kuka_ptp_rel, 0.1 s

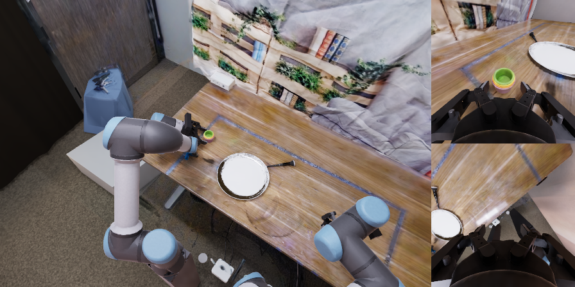R joints -204 -117 117 -88 -89 18, 323 -239 306, -2 3 -100, -66 -75 -1, 85. L joints -153 -47 106 -165 -144 70, 590 473 39, 51 -65 -57, -78 -62 0, 76. Camera -93 -58 1262, 46 31 -83, 56 -83 0

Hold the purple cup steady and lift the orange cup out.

L: PTP_REL {A1 -0.06, A2 0.15, A3 -0.05, A4 -0.18, A5 0.02, A6 -0.09}
